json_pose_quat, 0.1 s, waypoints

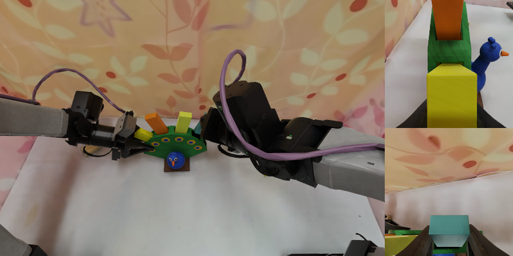R 314 -42 166, 65 36 -67, -2 -87 -49, 28. L 300 118 84, -2 -94 -33, -100 -1 10, 27. Camera 53 3 574, 52 -1 -86, -1 -100 0
{"right": {"position": [0.314, -0.042, 0.166], "rotation": [0.235, -0.908, 0.097, -0.334], "gripper": 0.028}, "left": {"position": [0.300, 0.118, 0.084], "rotation": [0.436, 0.598, -0.552, 0.384], "gripper": 0.027}}

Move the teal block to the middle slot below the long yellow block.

{"right": {"position": [0.311, -0.038, 0.161], "rotation": [0.228, -0.911, 0.097, -0.328], "gripper": 0.001}, "left": {"rotation": [0.436, 0.598, -0.553, 0.383], "gripper": 0.000}}
